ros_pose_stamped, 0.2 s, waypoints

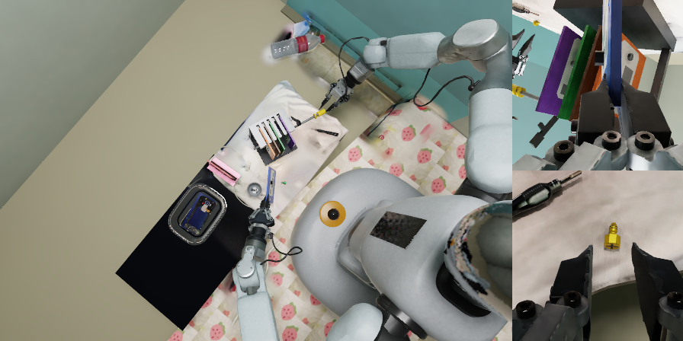R 376 -315 34, 10 70 -71, 99 -15 -1, 22. L 333 104 138, 36 -79 -50, 80 54 -26, 5. Camera 347 147 1286, 7 -8 -99, -78 -63 0
right_pose: {position: {x: 0.3759, y: -0.3150, z: 0.0344}, orientation: {x: -0.699, y: -0.603, z: -0.289, w: 0.253}}
right_gripper: {position: 0.0217}
left_pose: {position: {x: 0.3332, y: 0.1038, z: 0.1376}, orientation: {x: 0.351, y: 0.793, z: -0.330, w: 0.373}}
left_gripper: {position: 0.0049}

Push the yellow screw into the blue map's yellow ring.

right_pose: {position: {x: 0.3768, y: -0.3140, z: 0.0275}, orientation: {x: -0.696, y: -0.606, z: -0.288, w: 0.254}}
right_gripper: {position: 0.0227}
left_pose: {position: {x: 0.3335, y: 0.1037, z: 0.1378}, orientation: {x: 0.350, y: 0.793, z: -0.331, w: 0.374}}
left_gripper: {position: 0.0000}
